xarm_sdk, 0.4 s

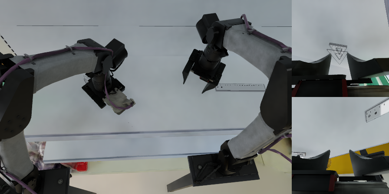R 275 -246 87, 7 1 -100, -55 -83 -5, 71. L 299 99 41, 0 1 -100, -64 77 0, 56. Camera -82 3 713, 45 -9 -89, -10 -99 5
right.set_servo_cartesian([275.5, -245.8, 86.7, -177.3, -3.1, -33.8])
right.set_gripper_position(693)
left.set_servo_cartesian([299.0, 98.6, 40.8, 179.9, 0.3, -140.3])
left.set_gripper_position(544)

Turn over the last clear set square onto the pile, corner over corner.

right.set_servo_cartesian([275.4, -245.7, 86.7, -177.3, -3.0, -33.7])
right.set_gripper_position(707)
left.set_servo_cartesian([302.3, 104.1, 27.9, 179.4, 0.4, -140.7])
left.set_gripper_position(497)
